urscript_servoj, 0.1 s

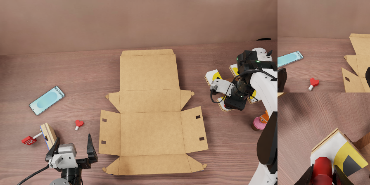R joints -8 114 92 -65 -2 -71, 385 -299 99, 4 2 -100, 88 -48 3, 20. L joints 2 1 1 -5 1 -2, 246 262 191, 100 5 -8, 5 -100 3, 97. Camera 10 55 898, 49 -1 -87, -4 -100 -1
servoj([-0.1394, 1.9909, 1.5972, -1.1274, -0.0401, -1.2364]) # right
rq_move(203) # right
servoj([0.0328, 0.0115, 0.0143, -0.0810, 0.0189, -0.0269]) # left
rq_move(0) # left

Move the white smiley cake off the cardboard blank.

servoj([-0.1604, 1.9524, 1.4608, -1.0206, -0.0901, -1.2637]) # right
rq_move(255) # right
